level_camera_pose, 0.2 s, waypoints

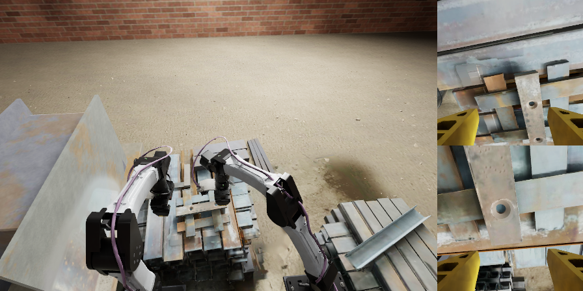R 8 776 455, -2 100 -1, -8 0 100, 59. L -209 722 384, 2 100 -1, 0 1 100, 59. Camera 858, -1 71 70, 100 1 0
R502694364498600499492500600059 L448681346502600499500501600059

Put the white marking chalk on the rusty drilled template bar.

R502693367495600500508500600058 L441673340500600500516500599059
